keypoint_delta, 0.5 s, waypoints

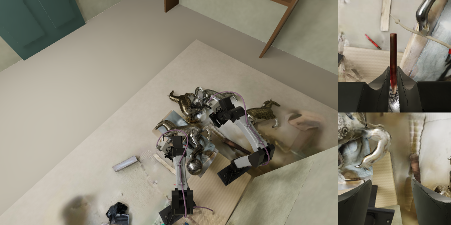R 325 1050 521, -25 90 36, 72 -7 69, 60. L 39 1154 303, -24 95 22, 49 -7 87, 10. Camera 1257, 0 87 49, 100 0 0

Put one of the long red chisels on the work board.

R500500500497500497503500503 L545497561496496504507498521
